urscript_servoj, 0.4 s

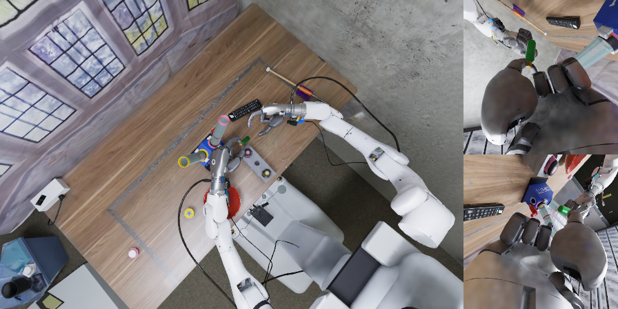R joints -58 -39 -6 -76 17 39 38, 505 -187 167, -3 96 -29, -100 -2 6, 44, tips -52 -134 237, -48 -190 237, -17 -140 135, 2 -140 134, 18 -144 125. L joints 46 18 27 -84 15 -30 -13, 502 -102 201, -11 -92 -39, 97 -19 17, 8, tips -54 155 223, -54 173 223, -28 144 137, -6 147 132, 11 152 128. Camera 395 82 1123, 11 -13 -98, -74 -68 0
servoj([-1.0049, -0.6775, -0.1072, -1.3328, 0.3010, 0.6737, 0.6638]) # right
rq_move(135) # right
set_thumb([-0.052, -0.134, 0.237]) # right
set_index([-0.048, -0.190, 0.237]) # right
set_middle([-0.017, -0.140, 0.135]) # right
set_ring([0.002, -0.140, 0.134]) # right
set_little([0.018, -0.144, 0.125]) # right
servoj([0.7976, 0.3172, 0.4681, -1.4613, 0.2549, -0.5288, -0.2281]) # left
rq_move(233) # left
set_thumb([-0.054, 0.155, 0.223]) # left
set_index([-0.054, 0.173, 0.223]) # left
set_middle([-0.028, 0.144, 0.137]) # left
set_ring([-0.006, 0.147, 0.132]) # left
set_little([0.011, 0.152, 0.128]) # left

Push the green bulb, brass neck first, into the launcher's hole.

servoj([-0.9530, -0.6476, -0.1366, -1.2729, 0.3145, 0.7191, 0.7026]) # right
rq_move(126) # right
set_index([-0.048, -0.189, 0.237]) # right
rq_move(255) # left
set_index([-0.054, 0.172, 0.223]) # left
